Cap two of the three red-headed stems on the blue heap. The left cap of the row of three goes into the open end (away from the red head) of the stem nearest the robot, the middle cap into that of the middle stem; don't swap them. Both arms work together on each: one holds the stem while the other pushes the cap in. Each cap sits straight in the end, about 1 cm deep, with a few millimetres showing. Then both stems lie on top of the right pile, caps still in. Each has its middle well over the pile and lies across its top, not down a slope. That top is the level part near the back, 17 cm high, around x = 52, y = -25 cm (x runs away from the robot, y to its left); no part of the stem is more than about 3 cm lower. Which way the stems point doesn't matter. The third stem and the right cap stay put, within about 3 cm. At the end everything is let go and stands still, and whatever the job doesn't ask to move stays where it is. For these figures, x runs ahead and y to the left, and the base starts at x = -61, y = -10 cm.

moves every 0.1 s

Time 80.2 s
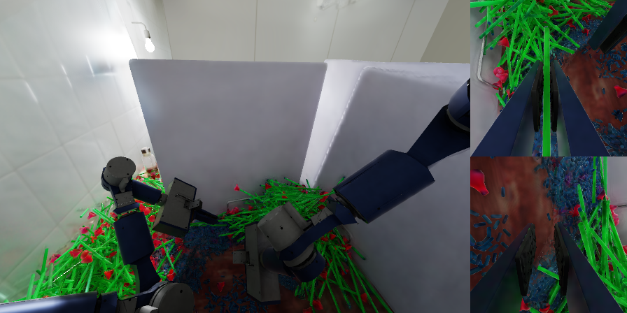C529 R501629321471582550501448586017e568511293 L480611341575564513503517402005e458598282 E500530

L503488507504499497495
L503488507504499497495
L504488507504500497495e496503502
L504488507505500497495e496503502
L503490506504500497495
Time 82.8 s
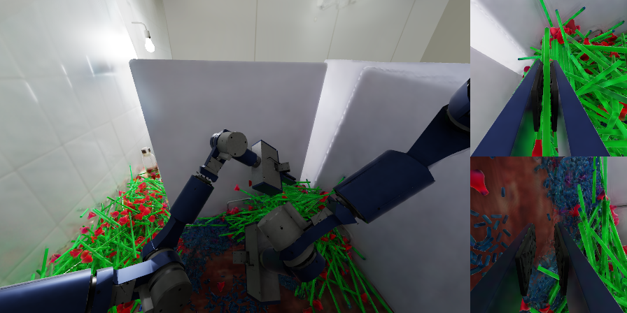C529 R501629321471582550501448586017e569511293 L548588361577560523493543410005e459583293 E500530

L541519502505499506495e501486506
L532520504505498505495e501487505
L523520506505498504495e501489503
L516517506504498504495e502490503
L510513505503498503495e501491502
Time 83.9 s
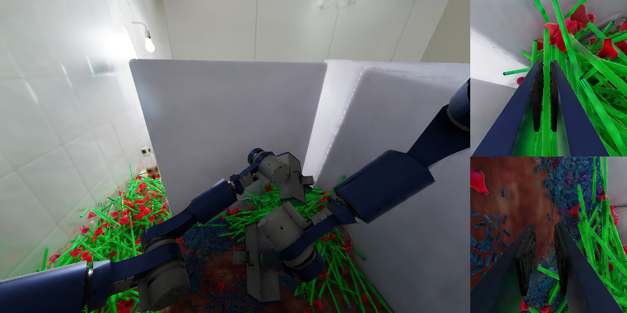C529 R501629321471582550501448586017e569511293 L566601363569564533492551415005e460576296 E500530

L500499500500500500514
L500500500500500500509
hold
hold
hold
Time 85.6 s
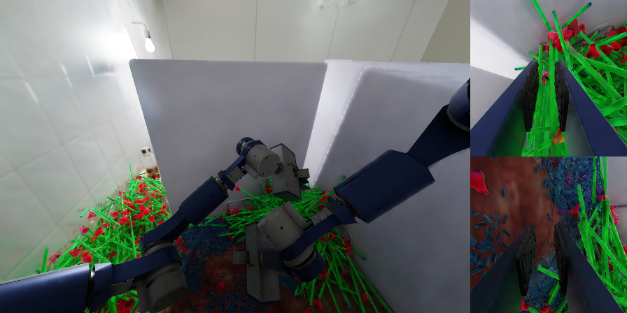C529 R501629321471582550501448586017e569511293 L559591359570564532493551414014e458580296 E500530

L490492495500499499500
L491493494
L493495495
L497498498
hold
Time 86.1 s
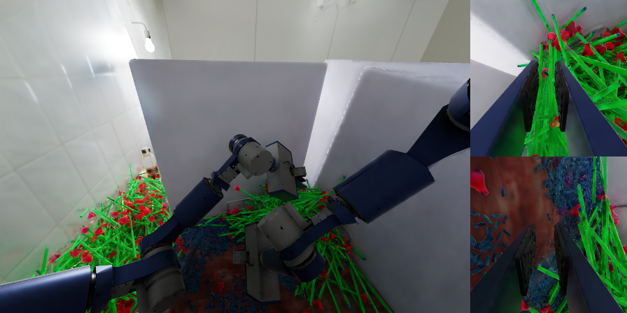C529 R501629321471582550501448586017e569511293 L555588357570563533494551414014e456583296 E500530

hold
hold
hold
hold
hold
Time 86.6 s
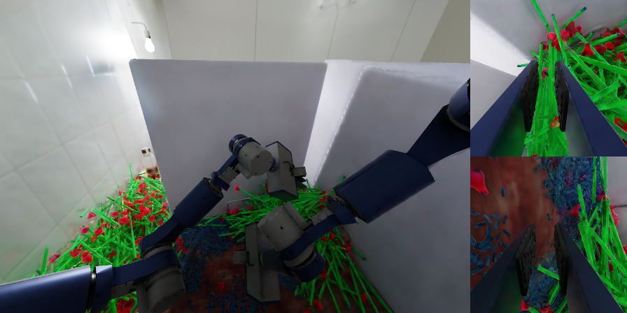C529 R501629321471582550501448586017e569511293 L555588357570563533494551414014e456583296 E500530

hold
hold
hold
hold
hold
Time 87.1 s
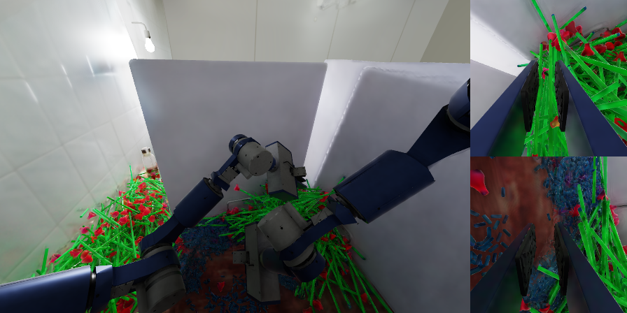C529 R501629321471582550501448586017e569511293 L555588357570563533494551414014e456583296 E500530

hold
hold
hold
hold
hold
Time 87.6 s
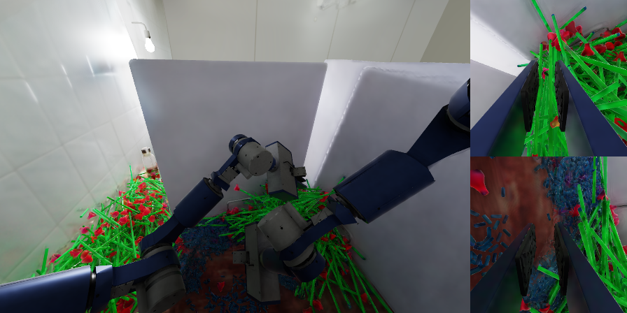C529 R501629321471582550501448586017e569511293 L555588357570563533494551414014e456583296 E500530

done
